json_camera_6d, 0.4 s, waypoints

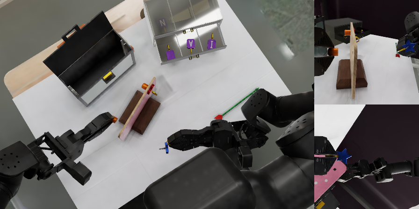R 45 111 1215, -99 12 -7, -7 -83 -55, 3. L -147 44 1212, 65 -50 57, -26 56 79, 16. Camera 1338, 0 -16 -99
{"right": {"position": [0.045, 0.111, 1.215], "rotation": [0.124, 0.538, -0.834, -0.066, -0.834, -0.548], "gripper": 0.003}, "left": {"position": [-0.147, 0.044, 1.212], "rotation": [0.717, 0.656, -0.236, -0.256, 0.563, 0.786], "gripper": 0.016}}

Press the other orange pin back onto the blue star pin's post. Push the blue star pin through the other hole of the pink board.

{"right": {"position": [0.012, 0.113, 1.222], "rotation": [0.011, 0.211, -0.977, 0.192, -0.960, -0.205], "gripper": 0.000}, "left": {"position": [-0.147, 0.044, 1.212], "rotation": [0.716, 0.656, -0.237, -0.256, 0.563, 0.785], "gripper": 0.000}}
